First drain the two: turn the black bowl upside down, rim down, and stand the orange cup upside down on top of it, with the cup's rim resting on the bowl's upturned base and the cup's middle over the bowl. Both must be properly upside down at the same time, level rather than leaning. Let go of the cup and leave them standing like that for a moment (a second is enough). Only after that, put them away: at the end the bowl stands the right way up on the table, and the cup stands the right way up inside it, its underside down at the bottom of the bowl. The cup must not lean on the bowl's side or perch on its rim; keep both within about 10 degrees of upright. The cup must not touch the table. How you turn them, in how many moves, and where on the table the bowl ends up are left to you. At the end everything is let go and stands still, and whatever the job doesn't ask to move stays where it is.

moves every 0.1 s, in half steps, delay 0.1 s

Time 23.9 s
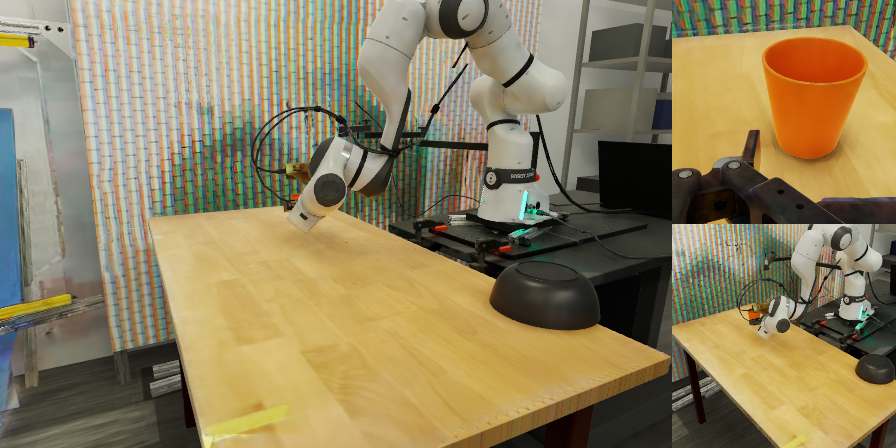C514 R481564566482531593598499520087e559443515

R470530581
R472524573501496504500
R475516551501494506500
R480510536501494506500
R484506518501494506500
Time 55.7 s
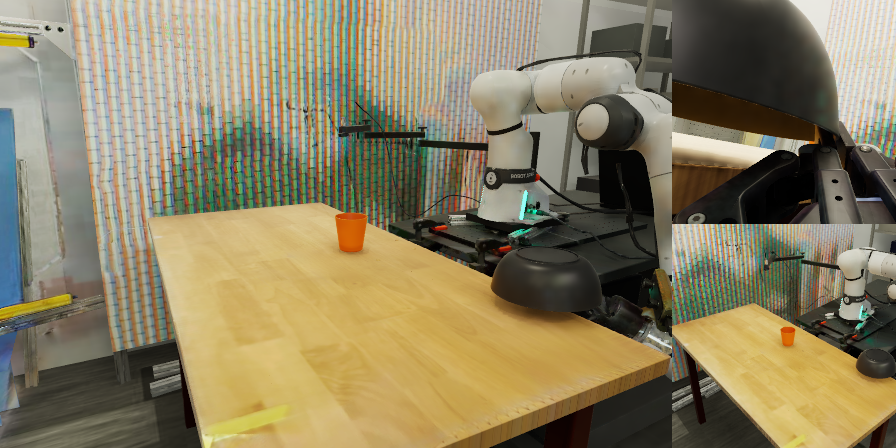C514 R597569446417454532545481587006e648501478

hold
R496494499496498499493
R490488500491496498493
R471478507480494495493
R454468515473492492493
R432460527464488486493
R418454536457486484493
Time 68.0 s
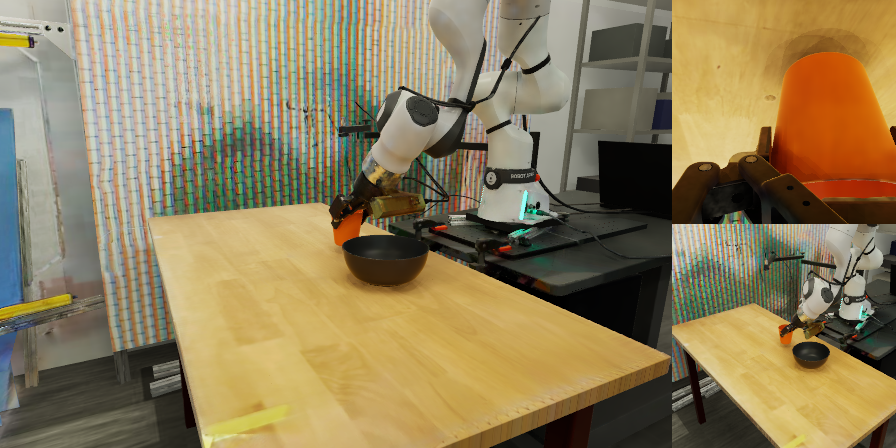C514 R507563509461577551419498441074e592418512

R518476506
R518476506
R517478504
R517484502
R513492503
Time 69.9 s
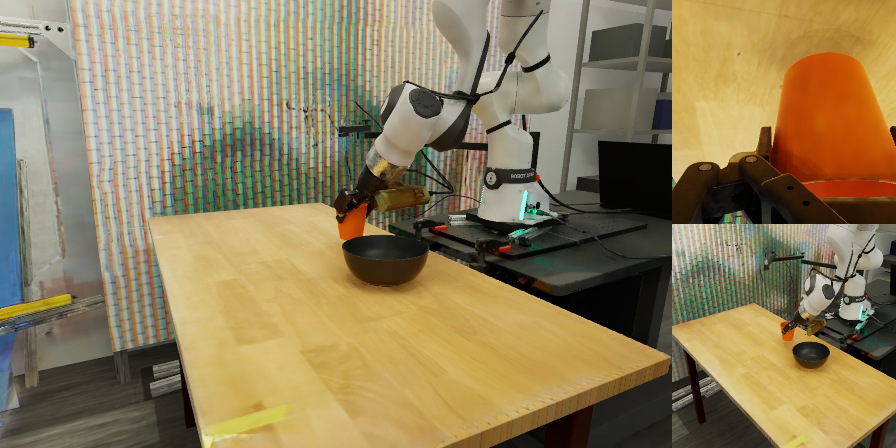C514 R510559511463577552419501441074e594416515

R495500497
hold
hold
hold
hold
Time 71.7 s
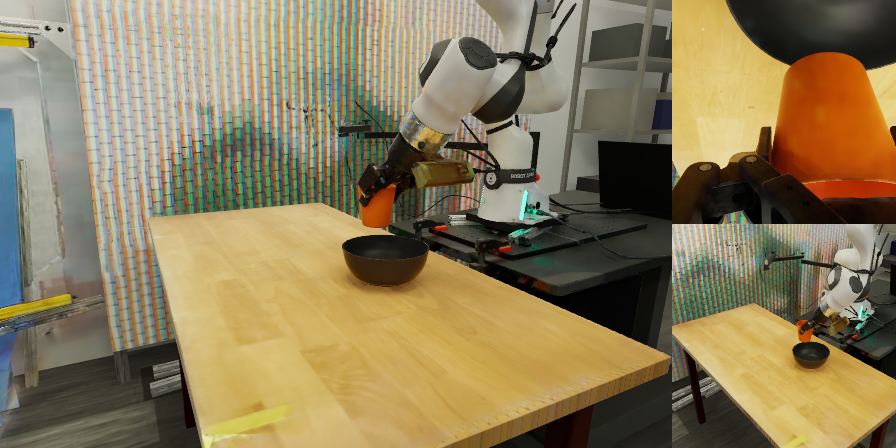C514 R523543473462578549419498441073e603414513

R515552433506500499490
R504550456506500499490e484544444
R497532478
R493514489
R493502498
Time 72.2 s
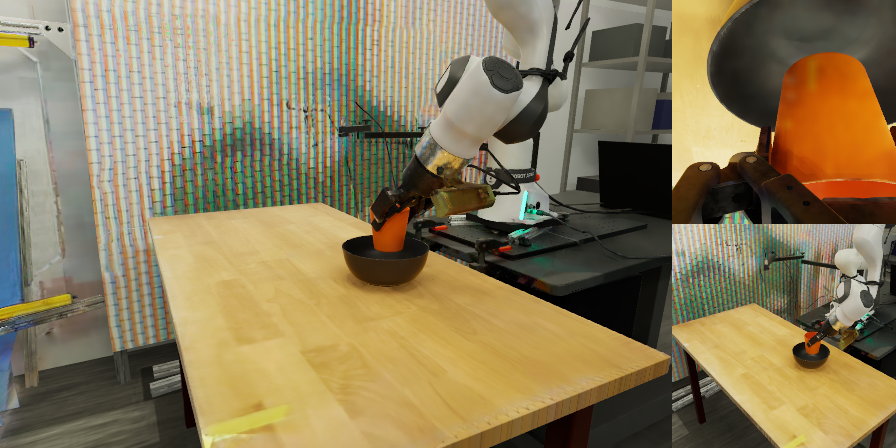C514 R526551462462577551420500440073e604421502

R494496499
R499494502
R500494502
R505496503
R504496501
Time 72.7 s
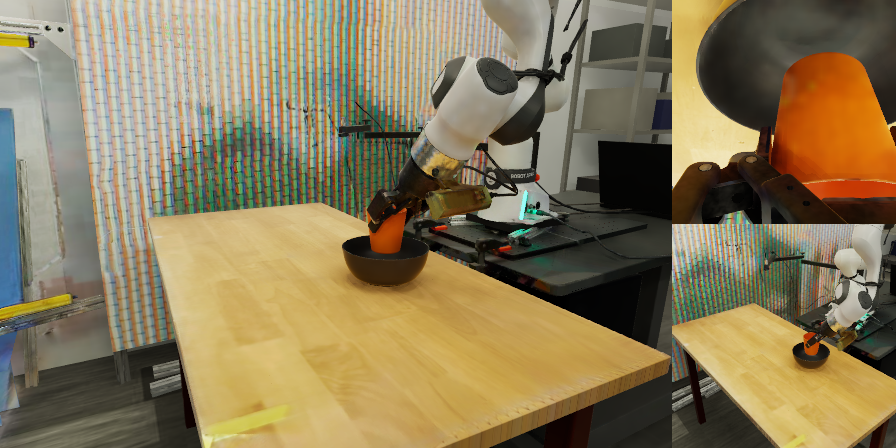C514 R525552461463577551419500441073e602422502

R504498501
R502498501
hold
R500496502
R500496502
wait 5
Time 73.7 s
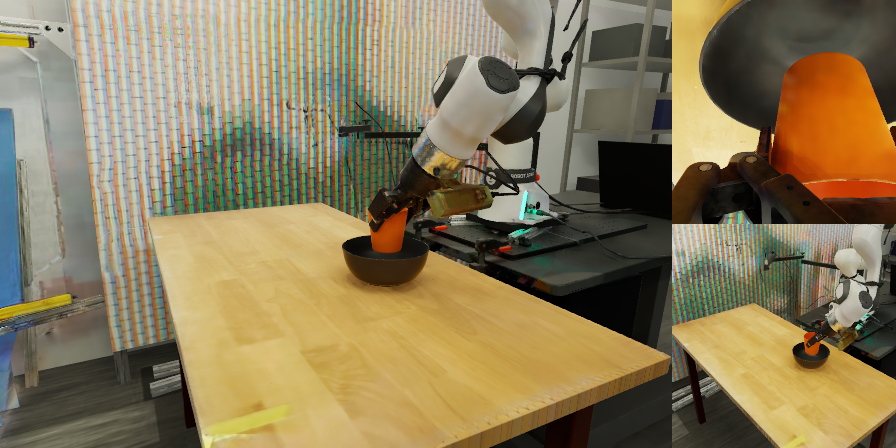C514 R526551461463577551419500441073e602422502

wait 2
R501508504
R501514504
R499530502
R498544500
R495558497
R492570494
R491568490
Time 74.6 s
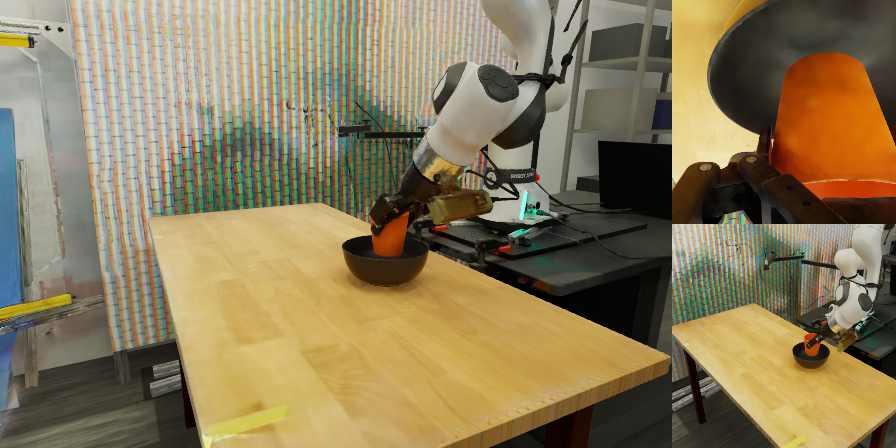C514 R527555463463577552419501442073e602423501

R489560490
R489548488
R488536484
R488526484
R488522482
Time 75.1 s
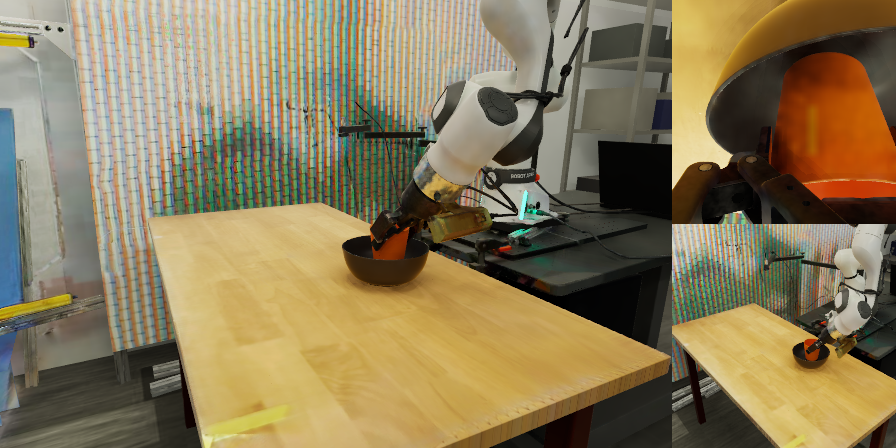C514 R527561464463577552419501441073e601426497

R488520482
R488520482
R488520482
R488518486
R489512490
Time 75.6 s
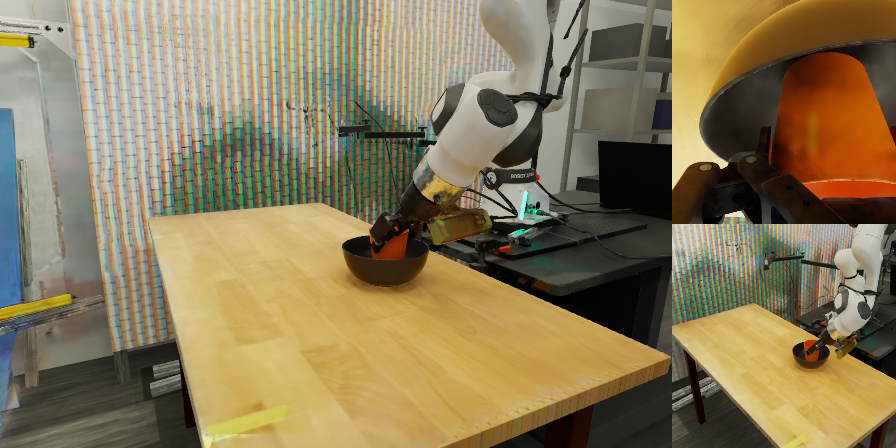C514 R527563463463577551419500441073e601427497

R492508494
R497502497
hold
R502496501
R502498501
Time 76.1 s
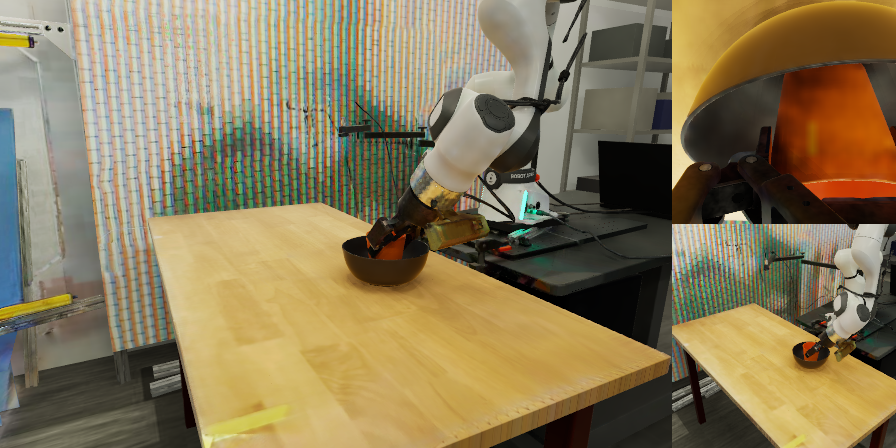C514 R525564461462577551419500441073e600428495

R503498503
R503498503
R503498503
R503498503
R503498503
R503498503
R503498503500500500514
R503498503500500500514
R503498503500500500514
R503498503500500500508
R503498503
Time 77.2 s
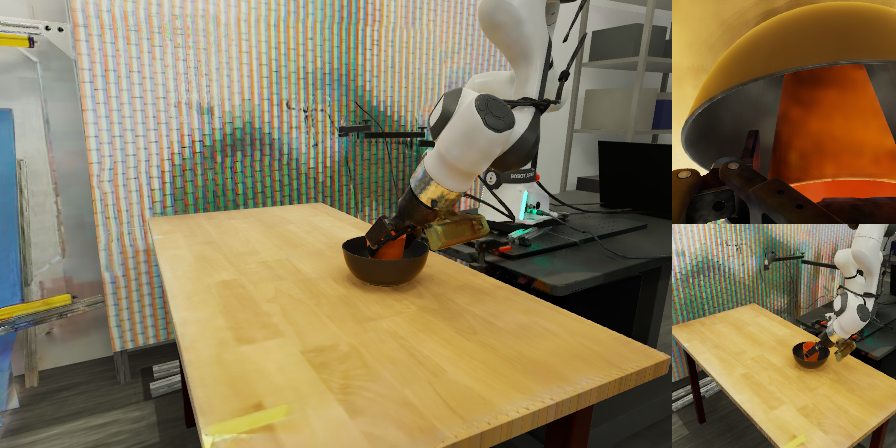C514 R525564461462577551419500441087e600428495

R502496501
R502496501
R502496500
R502496500
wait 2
R503492497
R506488492
R514472482
R521460476
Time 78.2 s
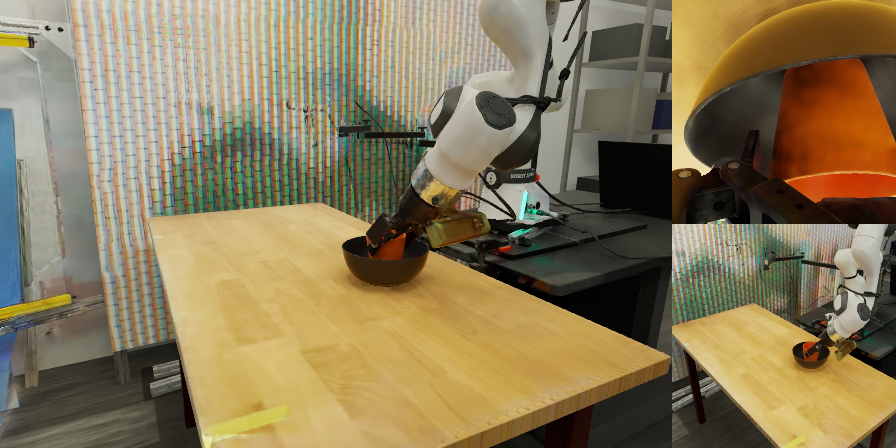C514 R526563461462578550420499441087e601427496

R527436467
R531418459
R534396453
R535382450
R534380455
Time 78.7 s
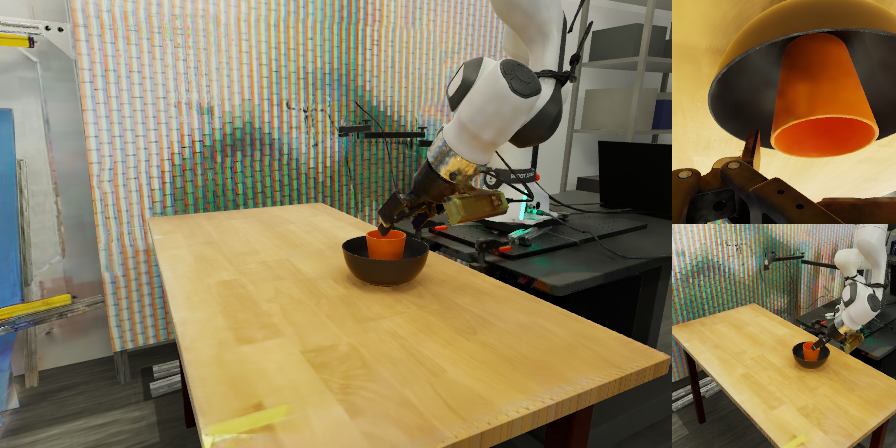C514 R530550455460577550420498440087e604423501

R533384457
R525410467502500493500
R521434474504500493500
R513466485504500493500
R507488488504500493500
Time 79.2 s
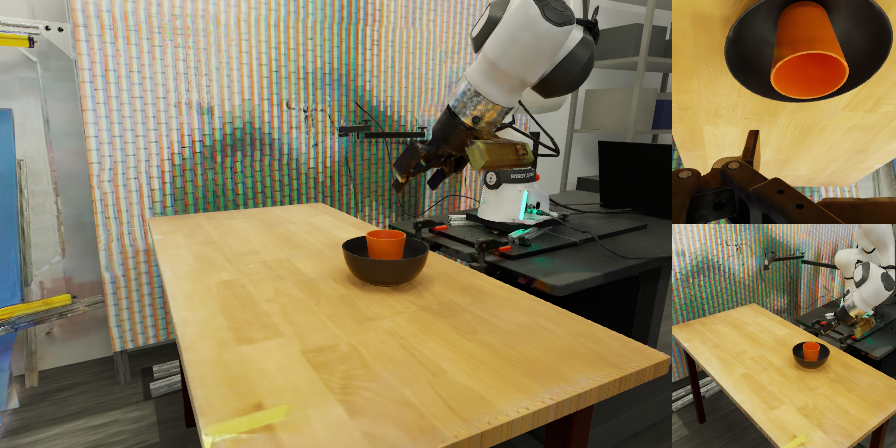C514 R535531449460577550420496441087e607417507

R504500491504500493500
R504502493504500493500
R504502491504500493500
R504502491504500493500
R502504489
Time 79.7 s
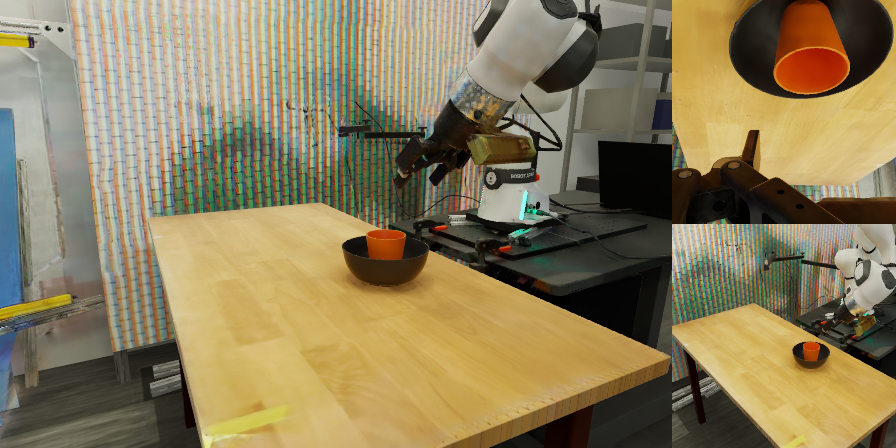C514 R536530449461577550419498441087e608416508

R498506490
R496508493
R495506497
R496504499
hold
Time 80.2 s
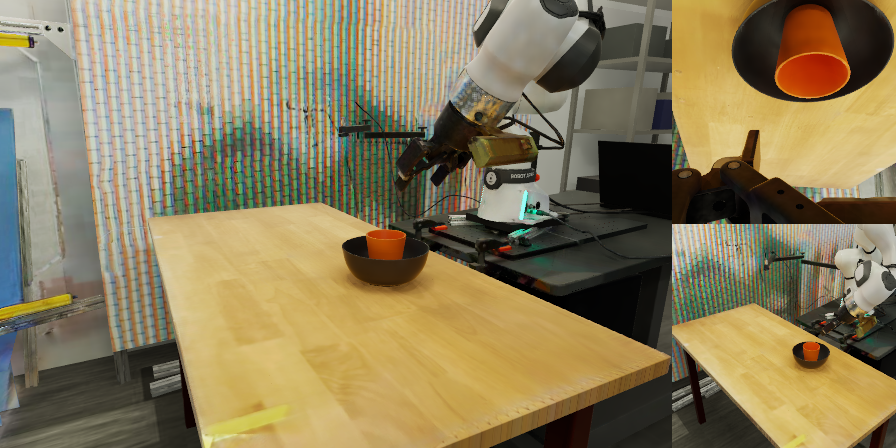C514 R536530447463577551420500441087e607418506

hold
R499496502
R499496502
R501498504
hold
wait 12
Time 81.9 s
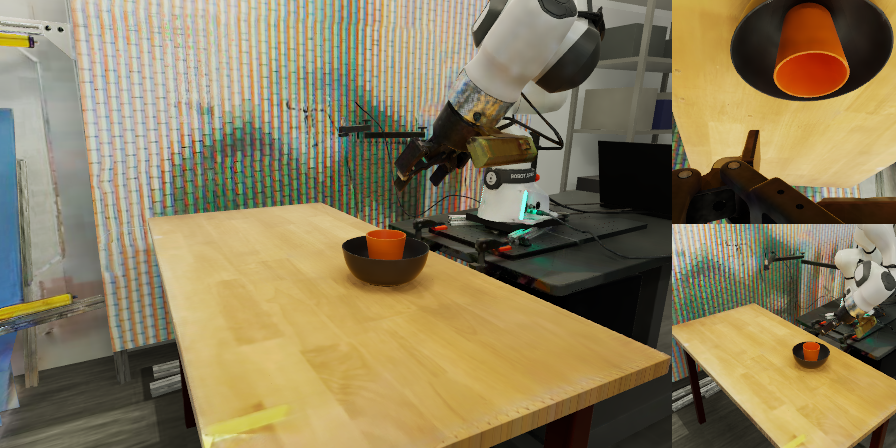C514 R536530448463577551419500441087e607418506

hold
hold
hold
hold
hold
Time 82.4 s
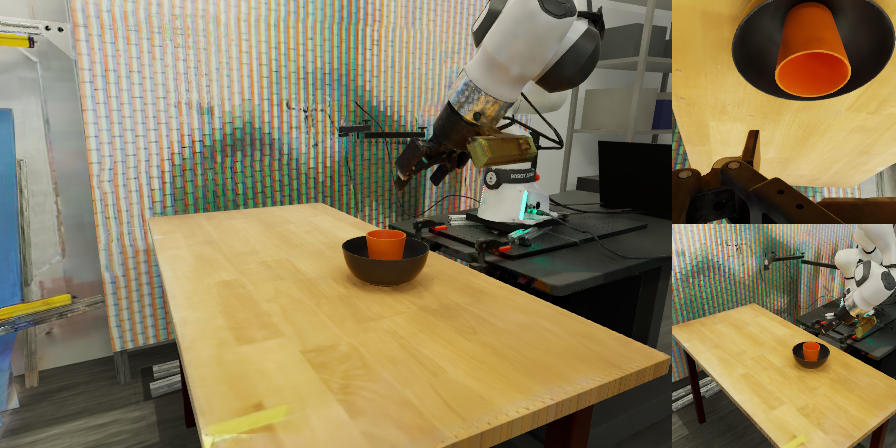C514 R536530448463577552419500441087e607418506

done
